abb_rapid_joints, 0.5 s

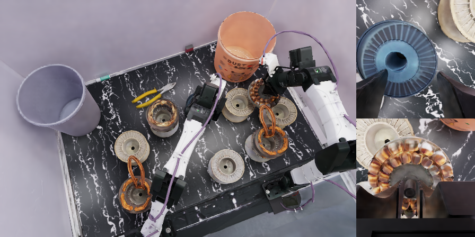R joints -11 98 92 -60 -25 -39, 383 -328 193, 45 33 -83, 57 -82 -2, 16. L joints -43 133 126 -47 2 2, 406 -85 132, 42 -44 -79, -72 -69 0, 73. Camera 122 145 1045, 29 -11 -95, -33 -94 0
T_ROB_R: MoveAbsJ [-10.7,97.9,92.1,-60.3,-24.6,-39.1], vmax, fine, tool0;
T_ROB_R: g_MoveTo 15.8;
T_ROB_L: MoveAbsJ [-43.5,133.0,126.3,-47.2,1.9,2.5], vmax, fine, tool0;
T_ROB_L: g_MoveTo 73.1;

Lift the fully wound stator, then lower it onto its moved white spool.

T_ROB_R: MoveAbsJ [0.9,96.4,90.5,-55.6,-20.3,-28.7], vmax, fine, tool0;
T_ROB_R: g_MoveTo 0.0;
T_ROB_L: MoveAbsJ [-37.5,120.9,123.2,-57.2,6.4,8.7], vmax, fine, tool0;
T_ROB_L: g_MoveTo 73.4;
